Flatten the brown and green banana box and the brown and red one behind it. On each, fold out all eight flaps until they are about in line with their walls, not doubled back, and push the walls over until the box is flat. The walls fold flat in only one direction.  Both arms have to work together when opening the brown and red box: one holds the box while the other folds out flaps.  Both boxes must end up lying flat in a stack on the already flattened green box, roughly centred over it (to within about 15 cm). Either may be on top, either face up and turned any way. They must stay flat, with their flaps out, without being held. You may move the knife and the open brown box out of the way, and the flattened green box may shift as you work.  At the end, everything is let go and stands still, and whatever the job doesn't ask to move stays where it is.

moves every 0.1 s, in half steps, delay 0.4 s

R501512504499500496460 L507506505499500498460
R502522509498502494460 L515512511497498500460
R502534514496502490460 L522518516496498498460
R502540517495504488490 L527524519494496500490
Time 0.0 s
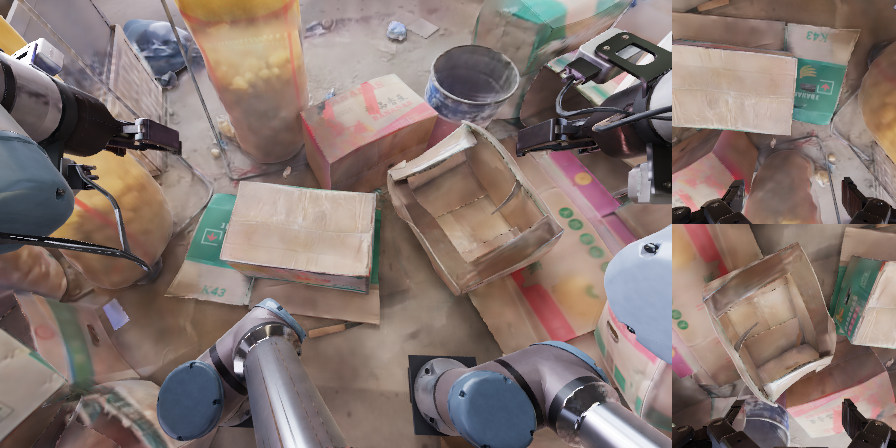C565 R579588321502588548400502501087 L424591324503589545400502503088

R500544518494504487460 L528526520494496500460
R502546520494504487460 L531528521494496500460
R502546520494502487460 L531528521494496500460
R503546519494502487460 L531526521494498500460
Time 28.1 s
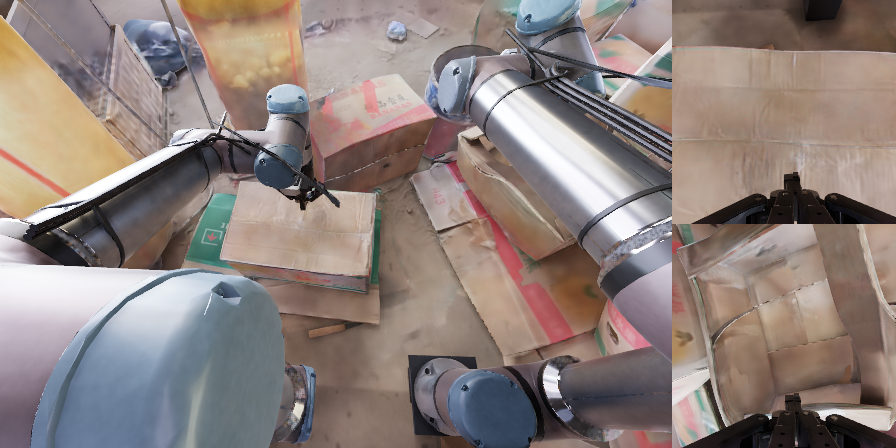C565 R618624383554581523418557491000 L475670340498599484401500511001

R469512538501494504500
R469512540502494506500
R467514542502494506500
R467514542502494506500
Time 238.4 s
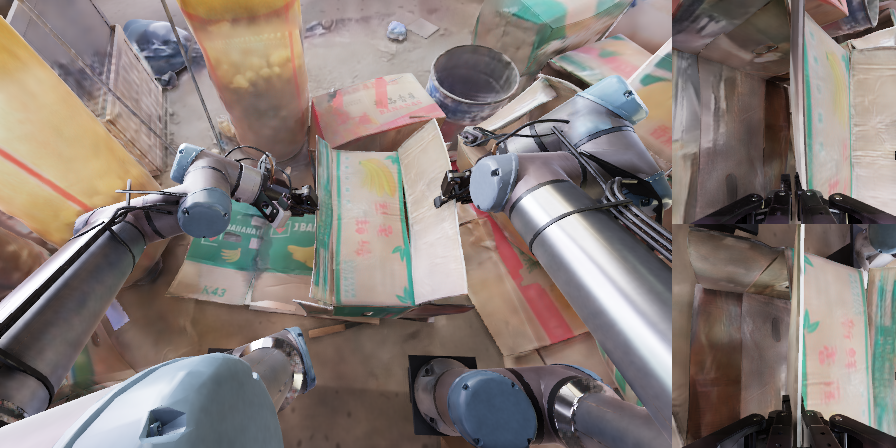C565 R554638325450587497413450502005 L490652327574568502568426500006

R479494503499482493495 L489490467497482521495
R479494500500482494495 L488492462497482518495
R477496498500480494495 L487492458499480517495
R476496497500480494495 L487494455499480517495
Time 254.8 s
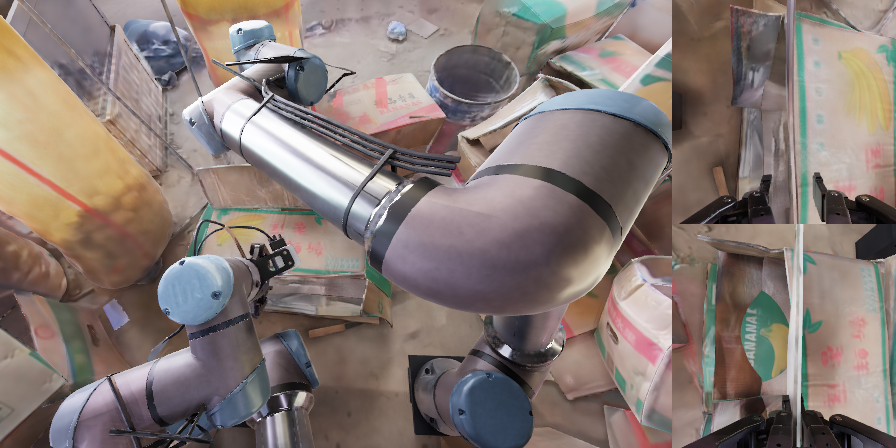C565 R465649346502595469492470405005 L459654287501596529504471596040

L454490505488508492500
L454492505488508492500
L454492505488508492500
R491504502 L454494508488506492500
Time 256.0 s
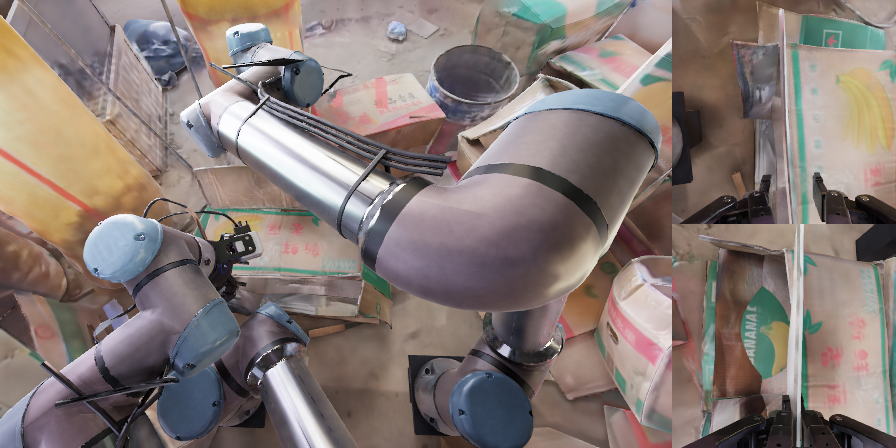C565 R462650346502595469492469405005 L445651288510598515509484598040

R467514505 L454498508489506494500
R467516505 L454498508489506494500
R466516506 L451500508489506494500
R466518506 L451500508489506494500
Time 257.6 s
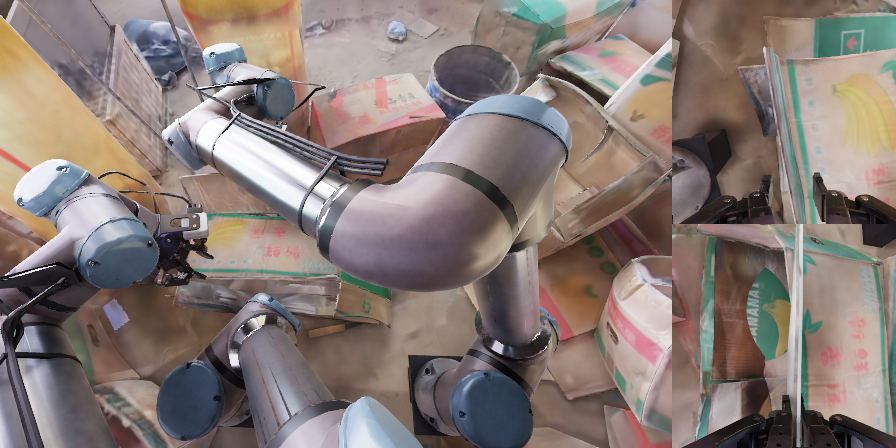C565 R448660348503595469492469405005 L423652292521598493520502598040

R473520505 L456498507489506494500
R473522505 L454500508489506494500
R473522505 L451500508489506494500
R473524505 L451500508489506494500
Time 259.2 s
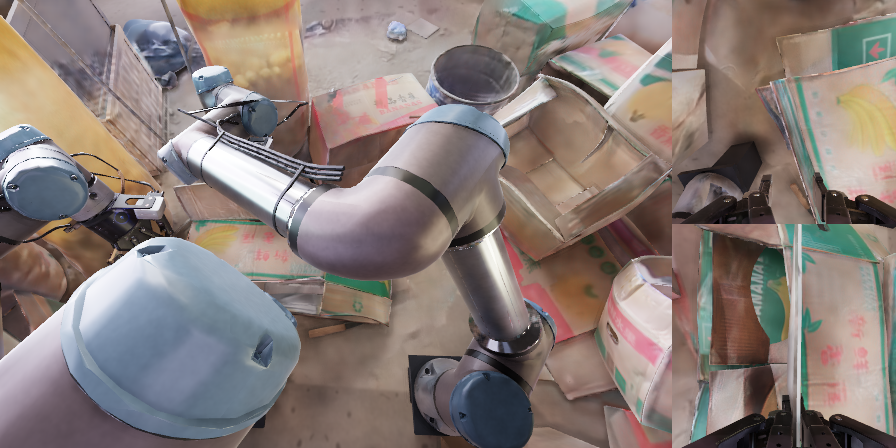C565 R437672349503595469492469405005 L401652296529591471532519593040

R477530504 L479498503
R477536504 L487498501
R476538505 L493498501
R476540505 L496498501
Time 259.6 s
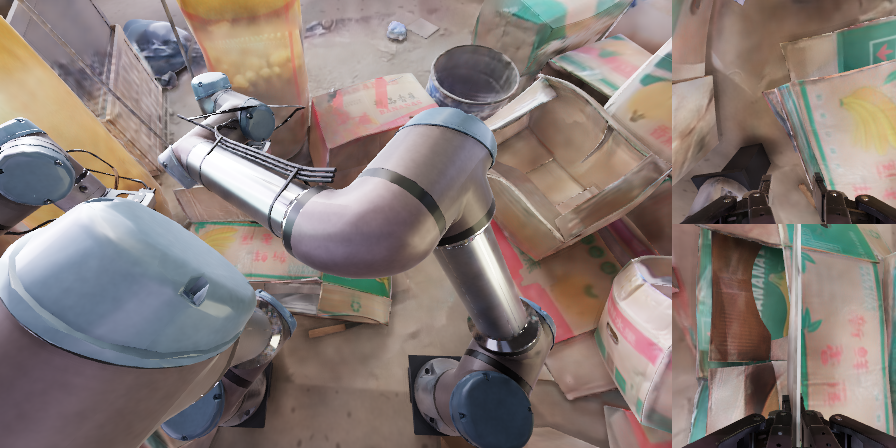C565 R435675349503595469492469405005 L396652297530589466535523591040

R478534506
R480536504
R480538504
R480540504
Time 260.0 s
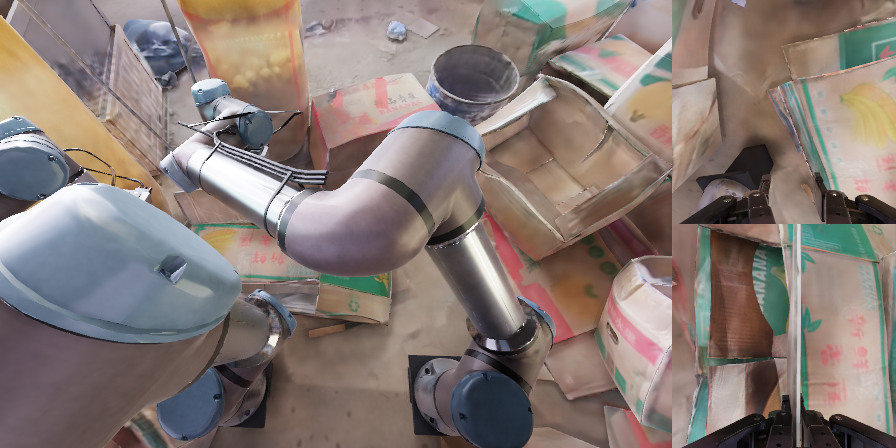C565 R433680349503595469492469405005 L394652297531589465536523590040

R480542504
R480544504
R483536505
R487526503500500503535
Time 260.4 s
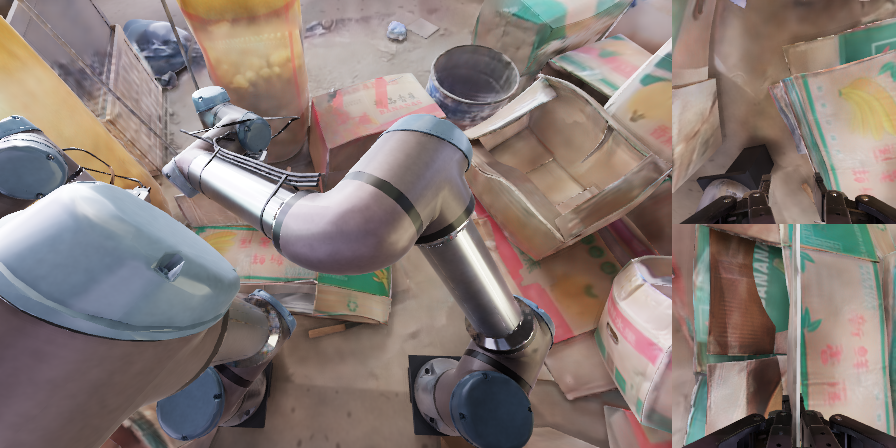C565 R431685350503595469492469405005 L394652297531589465536523590040

R490514504500500503535
R491506502500500503535
R494502502500500500535
R497500503500500500525
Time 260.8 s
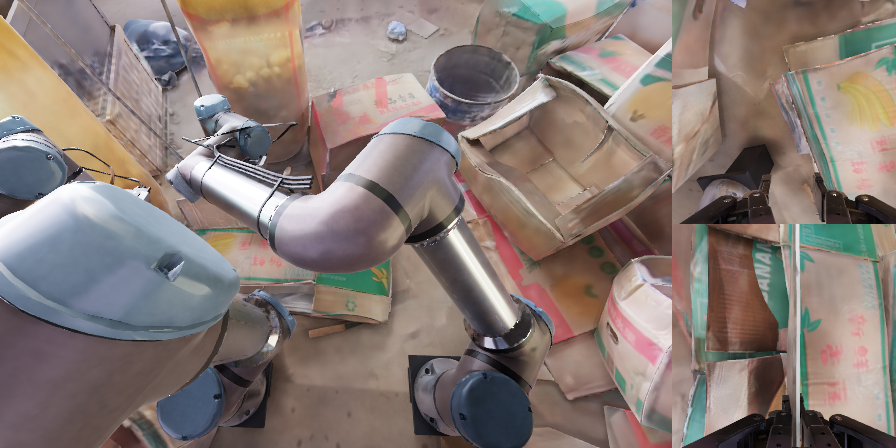C565 R430690350503595469492469405005 L394652297531589465536523590040

R497498503500500500510
hold
hold
hold
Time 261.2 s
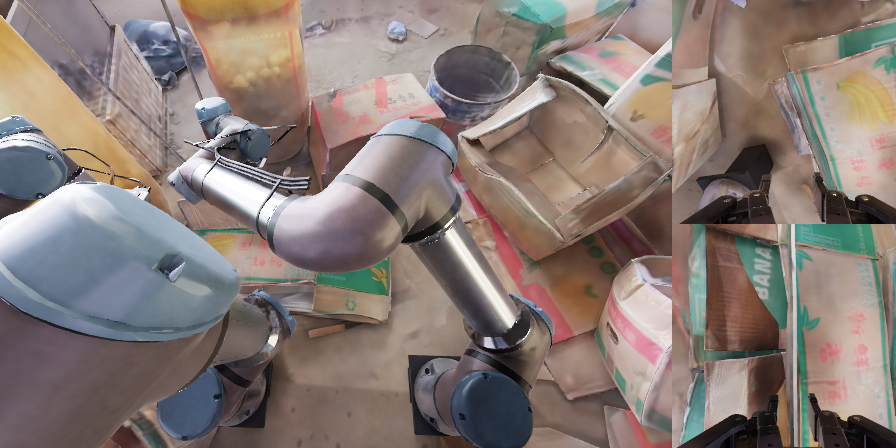C565 R429691350502595469492469405040 L394652297531589465536523591040

hold
hold
hold
hold
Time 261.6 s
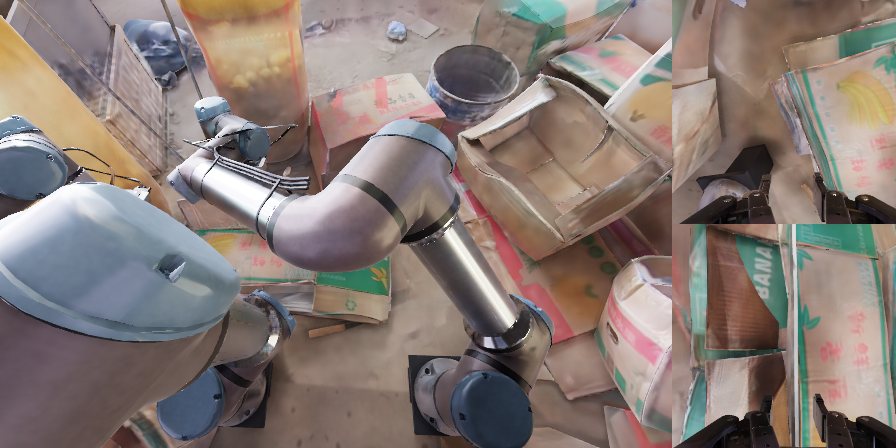C565 R429691350502595469492469405040 L394652297531589465536523591040

L508510501500500500460
L515518502500500500460
L522528504500500500460
L528534505
L530536503500500500475
L531538505500500500490
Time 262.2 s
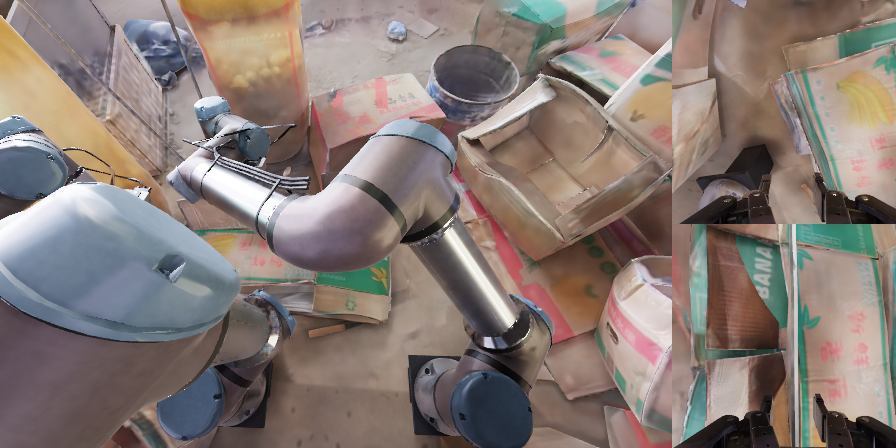C565 R428691350502595469492469405040 L394653297531589465536523590040

L531540505
L525532505
R500492503 L525534505
R500484506 L527534503
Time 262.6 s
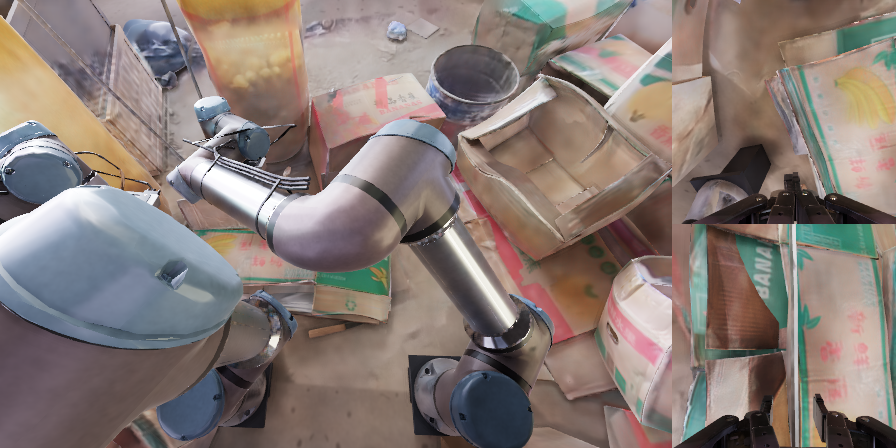C565 R429691350502595469492469405040 L398656297531589465536523591000

R499476508 L528536505
R499468511 L531538505
R499464514 L531538505
R499462514 L531538505
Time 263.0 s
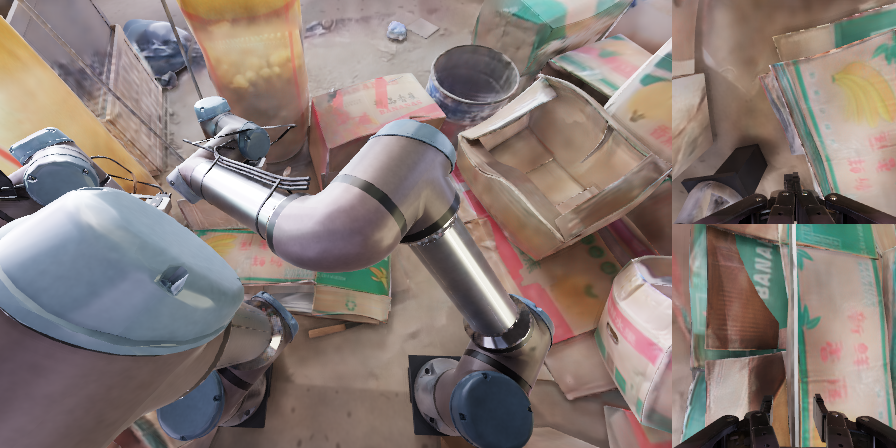C565 R429691350502595468492469405040 L401660298530589465536523591000

R499462514 L531540505
R498468513 L527532503
R498466513 L528534505
R498466513 L528534505
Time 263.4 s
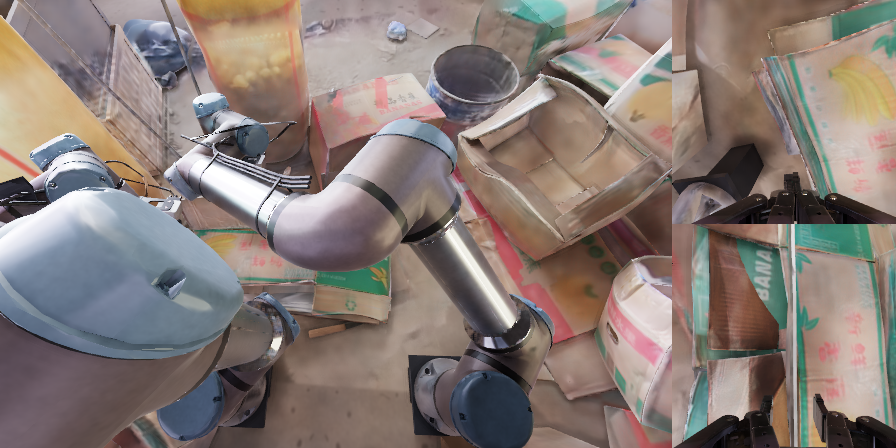C565 R429688351502595468492469405040 L404665299530589465536523591000

R498464513 L528536505
R498462513 L531538505
R498462513 L531538505
R501462513 L531538505
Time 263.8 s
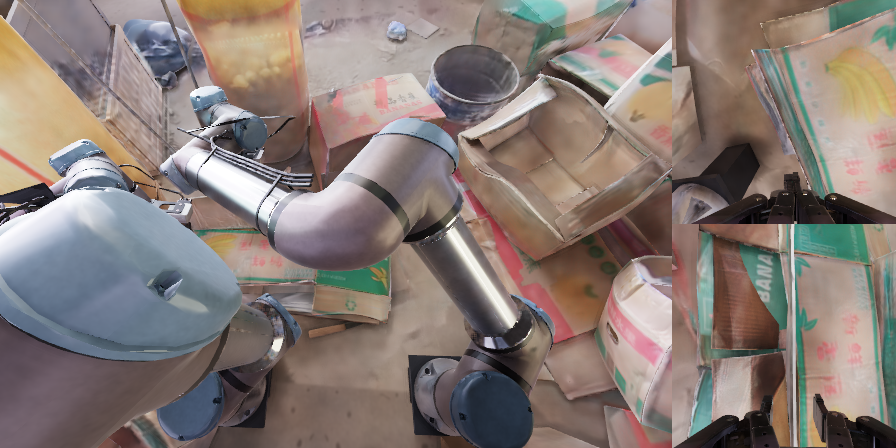C565 R429684352502595468492469405040 L408669299530589465536523591000

R501462513 L531540505
R499466511 L527532503
R510472505504500505460 L527532503
R519478497507502508460 L527532503
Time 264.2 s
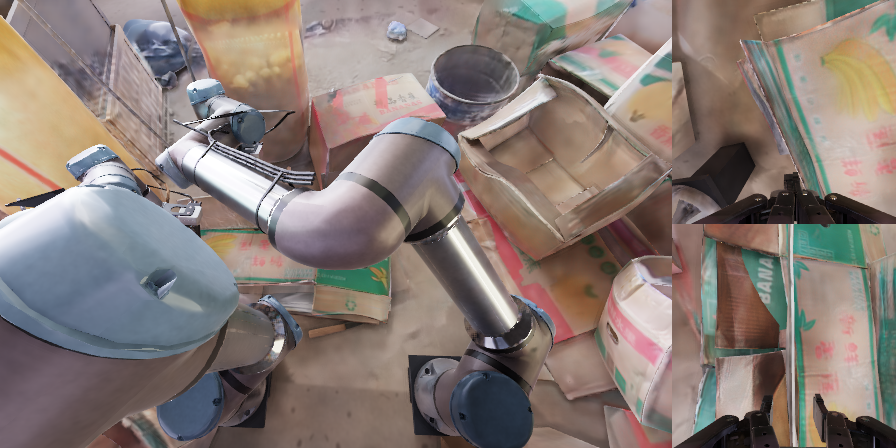C565 R428681354502595468492469405040 L411673300530589465536523591000

R529482491511502509460 L528534505
R538488486512502511490 L528536505
R542490484512502511471 L528536505
R545490482513502512486 L530536503
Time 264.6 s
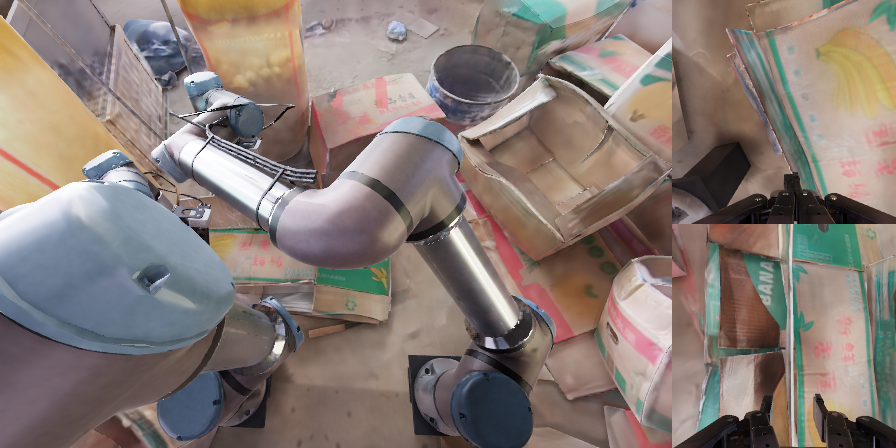C565 R429677354502595469492469405040 L415677300530589465536523591000

R545490482513502512500 L530536503
R542490482513502512500 L530536503
R541490483512502511500 L527534503
R536492484509502511500 L524532503
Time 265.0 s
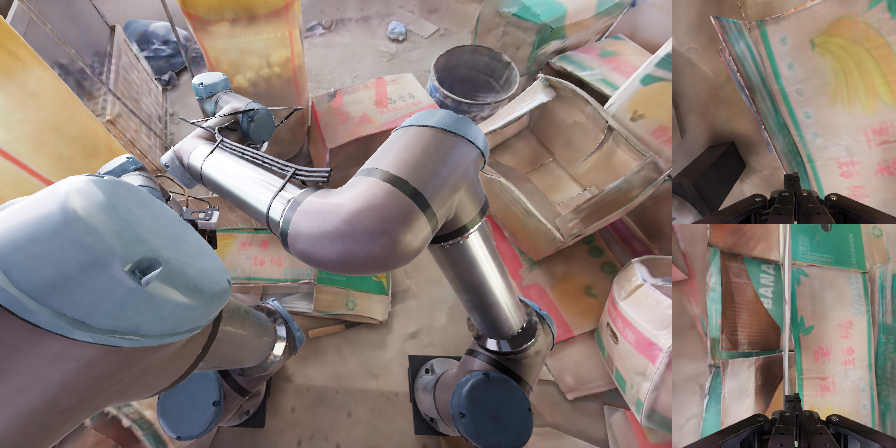C565 R433676353497596473493473404000 L418681301530589465536523591000

R535492485509500511500 L520530504
R532492488508500509500 L518528503
R528492489508500509500 L515526502
R526492490507500508500 L514524501
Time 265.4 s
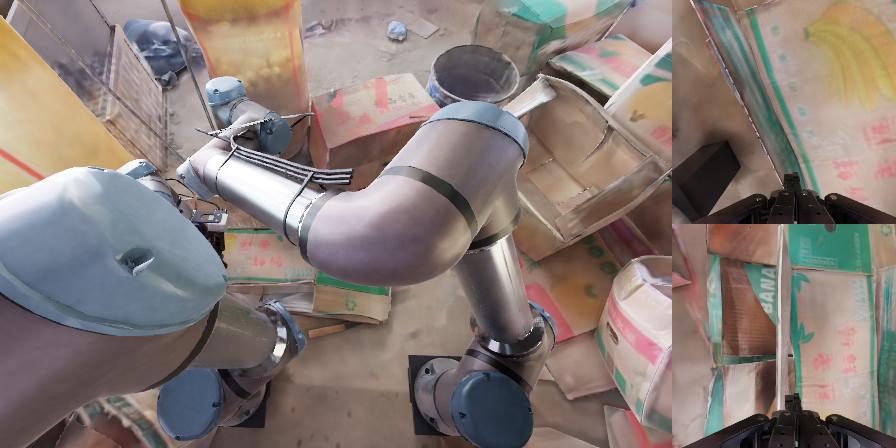C565 R438675350493597479494478403000 L421686301530589465536523591000

R522494492508502506500 L513522502
R520494493507502505500 L511518501
R519494494507502505500 L510516502
R516494494504502505500 L510516502
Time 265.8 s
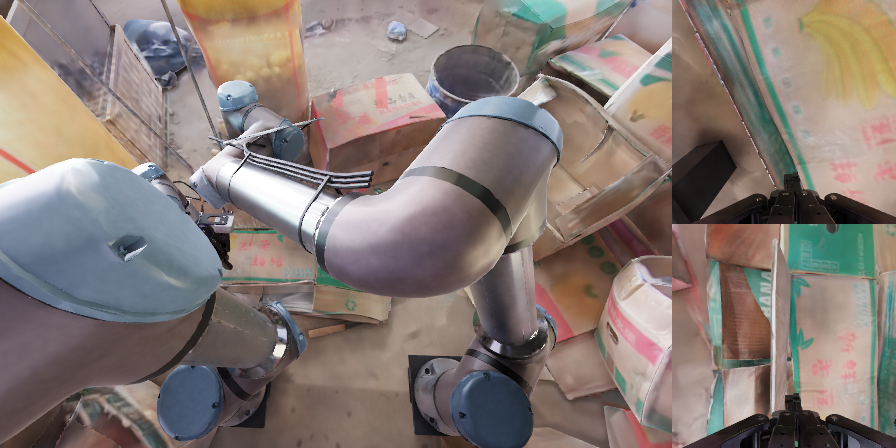C565 R442675348489598482494481402000 L423689302530589465536523591000

R514494495504500505500 L508514501
R514494495 L508514501
R513496497504500505500 L506512500
R512496495 L506510500
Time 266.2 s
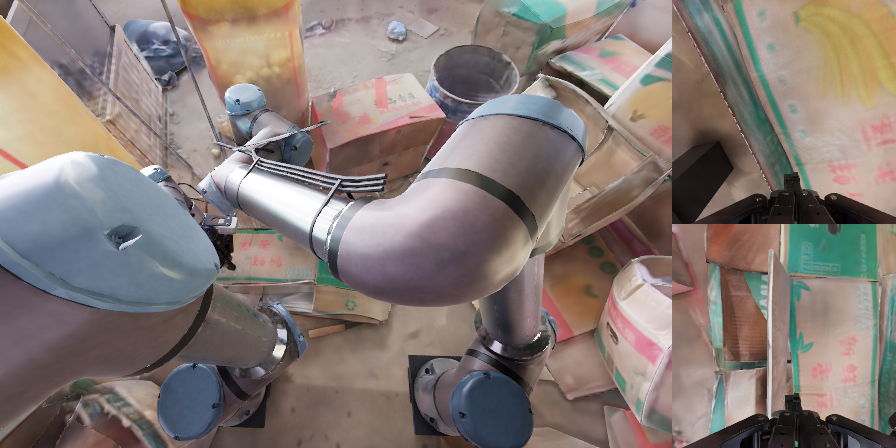C565 R444675347487598484494483402000 L424691302530589465536523591000

R510496496 L506510500
R509496498 L506508500
R509496498503500503500 L506508500
R509496498 L506508500
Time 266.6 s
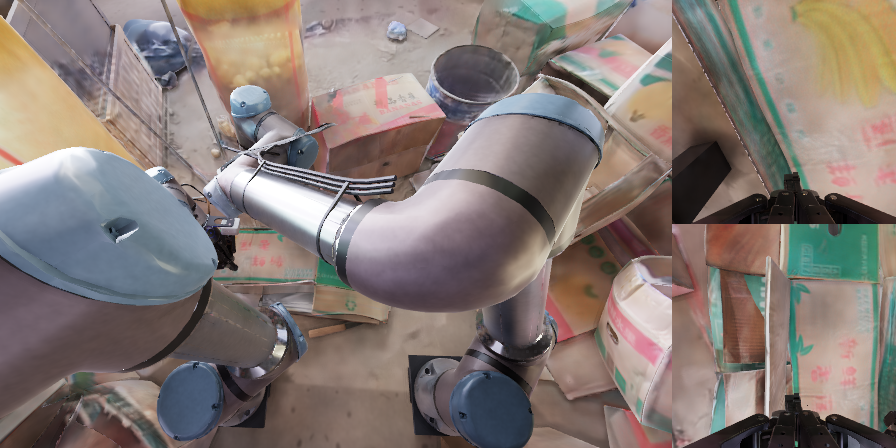C565 R446674347485598485495485401000 L425692302530589465536523591000

R509496498 L506508500
R507496499503500503500 L506508500
R507496499 L504508499
R507496499503502503500 L503508500
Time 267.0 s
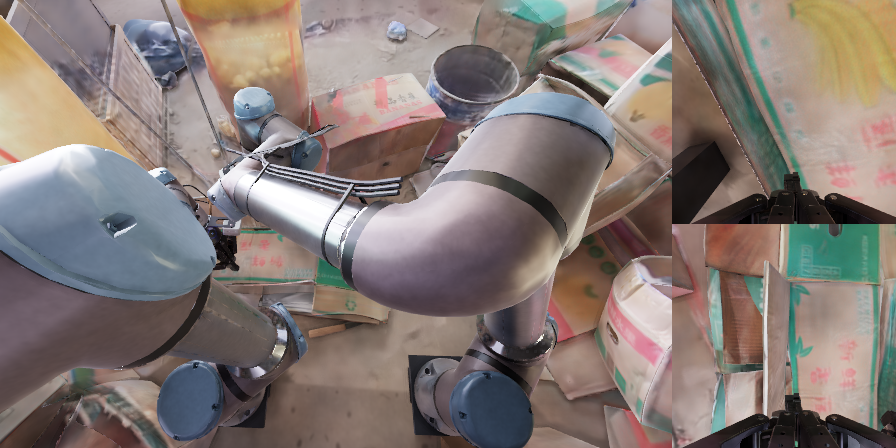C565 R447674346484598486495485401000 L426693302530589465536523591000

R507496499 L503508500
R509496498503502503500 L504508502
R507496499 L504506502
R506496500 L503504500
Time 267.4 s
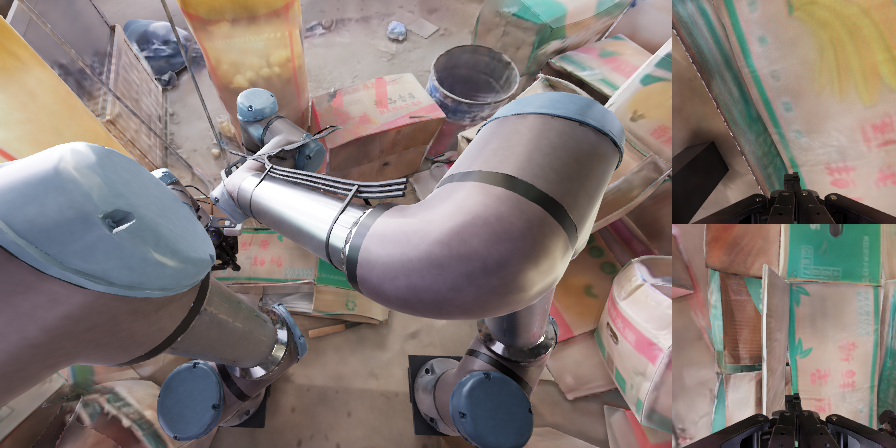C565 R448674346483598487495486401000 L426694302530589465536523591000

R503496500 L503504500
R503496500
R501496502
hold
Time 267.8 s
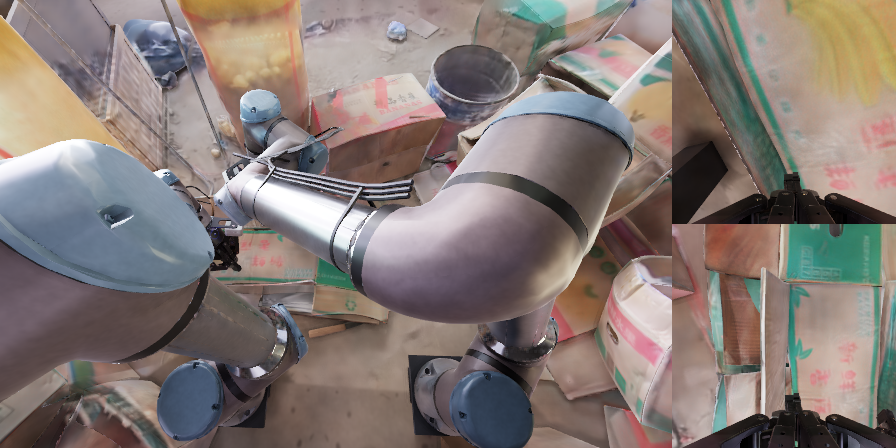C565 R448674345482598488494487401000 L427695302530589465536523591000

R510496496504500502500 L502508496
R521496490507500505500 L499514493
R531496486509500508500 L499520490
R537496481512500511500 L499526487
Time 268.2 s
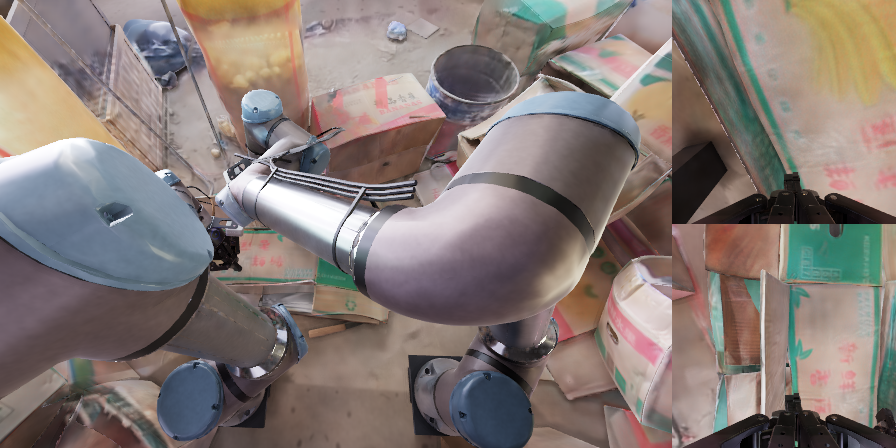C565 R449674346482598488494487401000 L427695302531589465536523591000

R541496480512500511500 L498528486
R543496479513500512500 L498530486
R544494480513500512500 L498530486
R541494480511502512500 L498530486
